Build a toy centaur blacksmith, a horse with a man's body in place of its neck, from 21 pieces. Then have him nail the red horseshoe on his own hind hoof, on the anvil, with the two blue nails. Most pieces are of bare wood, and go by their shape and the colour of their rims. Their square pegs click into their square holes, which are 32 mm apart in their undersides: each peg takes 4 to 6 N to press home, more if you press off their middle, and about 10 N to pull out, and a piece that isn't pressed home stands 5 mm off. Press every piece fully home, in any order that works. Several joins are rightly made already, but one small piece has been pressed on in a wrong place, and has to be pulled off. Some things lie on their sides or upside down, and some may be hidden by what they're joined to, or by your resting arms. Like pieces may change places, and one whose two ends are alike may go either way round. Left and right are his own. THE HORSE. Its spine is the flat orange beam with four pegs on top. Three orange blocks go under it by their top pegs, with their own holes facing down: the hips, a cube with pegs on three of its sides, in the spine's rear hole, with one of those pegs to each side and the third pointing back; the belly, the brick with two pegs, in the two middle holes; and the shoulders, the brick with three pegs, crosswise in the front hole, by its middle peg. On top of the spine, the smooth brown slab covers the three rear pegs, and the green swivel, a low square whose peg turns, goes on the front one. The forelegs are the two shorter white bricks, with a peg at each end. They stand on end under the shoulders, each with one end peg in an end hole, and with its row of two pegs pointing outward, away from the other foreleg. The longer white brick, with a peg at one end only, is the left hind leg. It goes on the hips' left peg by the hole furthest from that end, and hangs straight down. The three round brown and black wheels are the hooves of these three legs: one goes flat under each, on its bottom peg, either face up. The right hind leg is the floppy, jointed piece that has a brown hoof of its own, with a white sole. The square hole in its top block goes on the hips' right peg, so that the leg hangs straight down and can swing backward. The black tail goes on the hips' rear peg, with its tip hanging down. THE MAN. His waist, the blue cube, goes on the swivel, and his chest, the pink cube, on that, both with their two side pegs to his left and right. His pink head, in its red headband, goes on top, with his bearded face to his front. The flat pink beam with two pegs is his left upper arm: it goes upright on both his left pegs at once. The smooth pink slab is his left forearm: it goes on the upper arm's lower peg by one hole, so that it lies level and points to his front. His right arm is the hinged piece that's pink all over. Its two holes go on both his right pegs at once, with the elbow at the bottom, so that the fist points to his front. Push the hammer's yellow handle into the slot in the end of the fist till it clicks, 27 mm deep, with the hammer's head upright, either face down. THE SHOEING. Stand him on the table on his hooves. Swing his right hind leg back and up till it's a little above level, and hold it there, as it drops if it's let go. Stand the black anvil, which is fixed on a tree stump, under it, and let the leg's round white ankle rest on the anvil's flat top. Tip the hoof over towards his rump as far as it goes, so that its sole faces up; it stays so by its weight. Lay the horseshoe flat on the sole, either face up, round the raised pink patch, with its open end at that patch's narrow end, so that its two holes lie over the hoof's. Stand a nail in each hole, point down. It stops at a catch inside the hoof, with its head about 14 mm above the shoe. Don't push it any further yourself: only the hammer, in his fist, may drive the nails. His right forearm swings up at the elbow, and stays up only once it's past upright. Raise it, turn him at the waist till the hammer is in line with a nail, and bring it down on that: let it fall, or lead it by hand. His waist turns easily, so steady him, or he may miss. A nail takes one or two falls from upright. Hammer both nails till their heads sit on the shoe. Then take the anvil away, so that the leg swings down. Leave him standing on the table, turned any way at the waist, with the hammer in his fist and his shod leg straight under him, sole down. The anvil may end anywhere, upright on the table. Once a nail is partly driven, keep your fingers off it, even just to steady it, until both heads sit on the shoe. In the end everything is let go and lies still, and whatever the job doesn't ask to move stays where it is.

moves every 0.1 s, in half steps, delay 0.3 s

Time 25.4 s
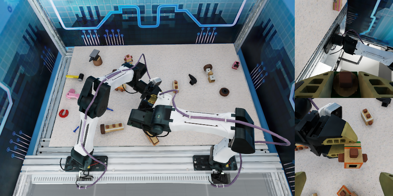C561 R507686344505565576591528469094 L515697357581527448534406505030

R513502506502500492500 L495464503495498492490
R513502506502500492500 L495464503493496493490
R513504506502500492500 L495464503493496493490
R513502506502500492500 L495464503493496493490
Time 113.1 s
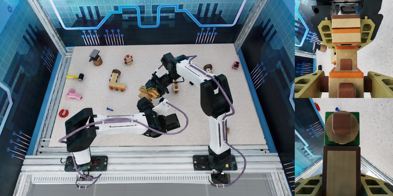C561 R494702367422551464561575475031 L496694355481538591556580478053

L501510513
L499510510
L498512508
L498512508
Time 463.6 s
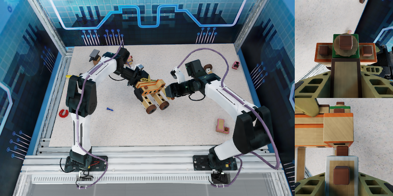C561 R519697369432570520570555545031 L500694379585546473552418525031

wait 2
R498500504
R494500509
R493498514
R490492518
R490484518505502504490
R492480517507502503490
R493478514507502503490
R494478513507500503490
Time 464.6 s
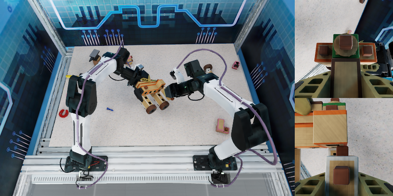C561 R519699370433572518571556543031 L500694379585546473552418525031

R494478513507500503490
R494478513507500503490
R493478512507500503490
R493480512507500503490
R493480512507500503490
R495482510507500503490
R495482510507500503490
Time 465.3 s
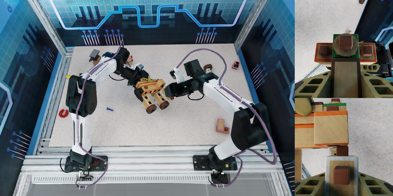C561 R519699370433571519571556543031 L500694379585546474552418524031

R495482510507500503490
R495482510507500503490
R495482510507500503490
R495482510507500503490
R494484509
R496490505 L501500497
R498492504 L501500494
R496492505 L501500494
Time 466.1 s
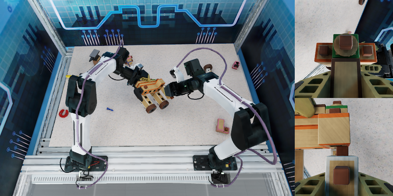C561 R518698371432571519571556544031 L500694380585546474552418524031

R496492505 L501500494
R496492505 L501500494
R498492504 L501500494
R498492504 L501500494
R498492504 L501500494
R498492504 L502500496
R498492504 L501500497
R498492504 L500500500
R498492504
R498492504
R498494504
R498494504
R498494504
R498496504
R498496501
L500502496
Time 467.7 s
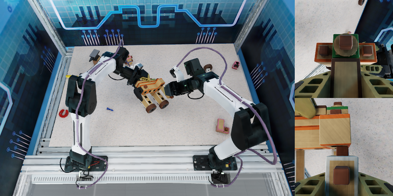C561 R518697372432571520571556544031 L499694380585546475551418524031

L500502496
L500502496
L500502496
L500502496
L500502496
L500502496
L500502496
L500502496
L500502496
L500502496
L501502497
L501502497
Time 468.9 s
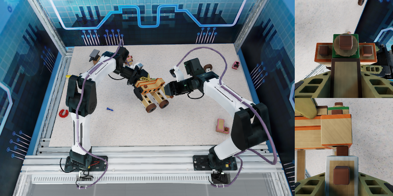C561 R518697372432570520570556544031 L499694381585546475551418524031

hold
hold
hold
hold
hold
hold
R500500500
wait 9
R502500496
R505500492
R503498491502496499490
R500498488503490498490
R501502490502492499490
R499502491502492499490
R499502491502492499490
R499502491502494499490
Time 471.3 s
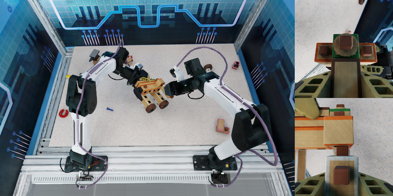C561 R518696371432570520570555545031 L499694380585545474551418526031

R499502491500494500490
R500502493500494500490
R500502493500494500490
R500502493500494500490
R499502491500494500490
R499502491500494500490
R503502486500494500490
R505502482
R506504480497494499490
R507506477494496499490
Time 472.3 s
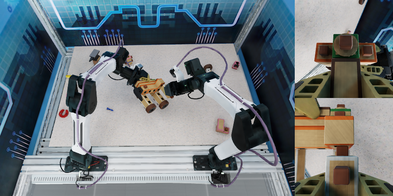C561 R518696371432570520570555546031 L499694380585545474551418526031

R508514479492496498490
R508516479491498497490
R508518479491498497490
R508518479489498498490
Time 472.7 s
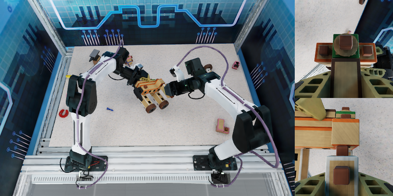C561 R518695371431569521569554548031 L499694380585546474552418526031

R509518480491498497490
R508518479489498498490
R509518480491498497490
R508518479491498497490
R509518480489498498490
R509518480491498497490
R509518480489498498490
R509518480489498498490
R508518479489498498490
R509518480491498497490
R509518480491498497490
R509518480489498498490
R509520480489498498490
R509520480489498498490
R509520480489498498490
R509520480491498497490
R509520480491498497490
R509520480491498497490
R509520480489498498490
R509520480489498498490
R509520480490498495490
R507520481490500495490
R510520482490500495490
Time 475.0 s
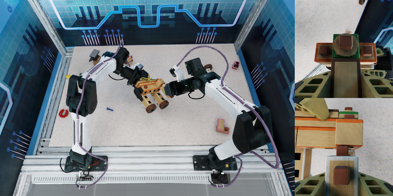C561 R517694371430568521568555550031 L500695380585546474552418525031

R511522484490500495490
R511522484490500495490
R510522482490500495490
R510520482488500496490
R510522482488500496490
R510522482488500496490
R510522482490500495490
R508522483490500495490
R510522482488500493490
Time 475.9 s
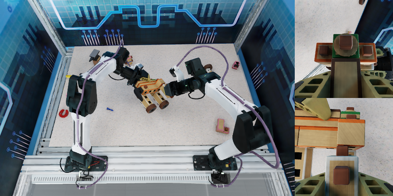C561 R517694370429568520567555550031 L500695380585546474552418525031

R511522484488502493490
R511522484488502493490
R511522484488502493490
R512522485488502493490
R511522484488502493490
R511522484488502493490
R511522484488502493490
R512522485488502493490
R515528479486502493490
R518532476483502492490
R518536472480504491490
R518536472480502491490
R516532473482502490490
R515530476482502490490
R515530476482502490490
R511522481486502493490
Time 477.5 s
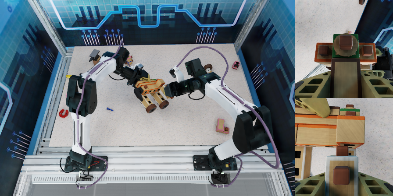C561 R517695370429568520567555550031 L500695380585546474552418525031

R507514488490502495490
R509516487490502495490
R510516489490502495490
R510516489490502495490
R509516487490502495490
R509516487490502495490
R509516487490502495490
R510516489490502495490
R510516489490502495490
R510516489491502494490
R509516487491502494490
R509516487490502495490
R510516489490502495490
R510516489491502494490
R509516487491502494490
R509516487490502495490
R510516489490502495490
R510516489491502494490
R510516489491502494490
R510516489490502495490
R510516489490502495490
R509516487490502495490
R509516487490502495490
R509516487490502495490
R509516487490502495490
R509516487490502495490
R509516487491502494490
R507514488491502494490
R508514490492502495490
R507512493492502495490
R507512493493502497490
R507512493493502497490
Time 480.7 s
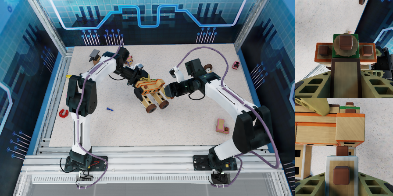C561 R517695369430569519567555549031 L500695380585546474552418525031

R506512494495502496490
R505512492495502496490
R505512492493502497490
R507512493495502496490
R507512493495502496490
R506512494493502497490
R506512494493502497490
R506512494495502496490
R505512492495502496490
R506512494493502497490
R506512494493502497490
R507512493495502496490
R505512492495502496490
R506512494493502497490
R506512494493502497490
R506512494495502496490
R505512492495502496490
R506512494493502497490
R508512495495502496490
R507512493495502496490
R505512492493502497490
R505512492493502497490
R506512494495502496490
R506512494495502496490
R507514496495502496490
R509516499495504496490
R507516500495504496490
R507518500495504496490
R507518500495504496490
R507518500495504496490
R507518500495504496490
R507518500495504496490
R506514501495502496490
R505510504
R505510504
R504510502
